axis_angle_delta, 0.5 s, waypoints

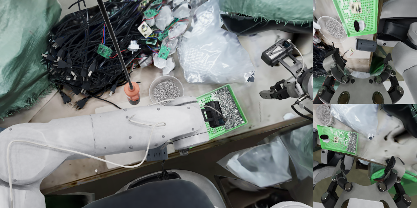R 314 -422 235, 33 11 -94, 33 -95 0, 120. L 261 -120 172, 0 0 -100, -100 1 0, 119. Camera 217 -43 1054, 16 -5 -99, -28 -96 0

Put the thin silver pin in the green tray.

right position: -0.1 0.0 -0.1; rotation: -0.57 0.77 0.29 0.3; gripper: 12.1
left position: 0.0 0.7 1.3; rotation: -0.30 0.03 0.95 0.1; gripper: 12.1
